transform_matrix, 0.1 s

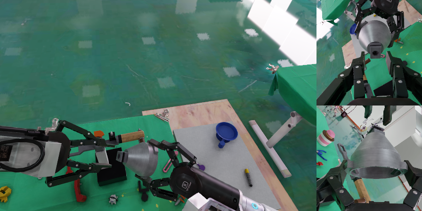R 436 -87 312, 60 80 8, 45 -41 79, 92. L 428 -8 365, 8 -82 -56, -81 28 -52, 37. Camera 220 -48 763, 63 -19 -75, -20 -98 7
right matrix: -0.666 0.450 0.595 0.436 0.435 -0.413 0.800 -0.087 0.606 0.792 0.079 0.312; gripper: 0.092
left matrix: -0.579 -0.812 0.077 0.428 -0.496 0.275 -0.824 -0.008 0.647 -0.515 -0.562 0.365; gripper: 0.037

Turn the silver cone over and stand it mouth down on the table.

right matrix: -0.665 0.449 0.597 0.437 0.437 -0.414 0.799 -0.088 0.606 0.792 0.079 0.312; gripper: 0.078
left matrix: -0.577 -0.814 0.073 0.428 -0.494 0.276 -0.824 -0.017 0.651 -0.511 -0.562 0.359; gripper: 0.038
